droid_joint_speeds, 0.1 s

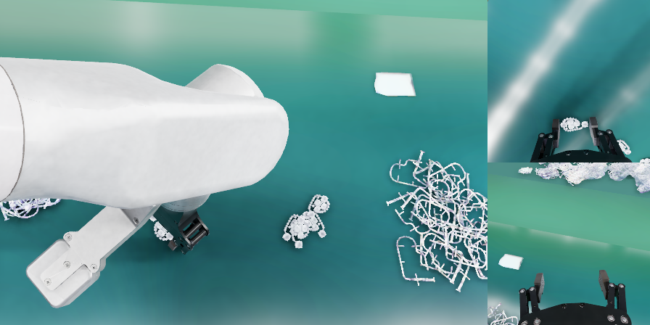R joints -5 13 24 -118 -16 54 52, 461 -326 145, 79 19 -58, 25 -97 3, 71. L joints -88 33 119 -102 61 -55 -32, 335 131 13, 0 0 -100, 76 65 0, 39. Camera 144 209 703, 34 -23 -91, -8 -97 21

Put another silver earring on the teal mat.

[0.00, 0.00, 0.00, 0.00, 0.00, 0.00, 0.00, 0.00, 0.01, 0.00, -0.01, 0.01, 0.01, 0.01, 0.00, 0.61]
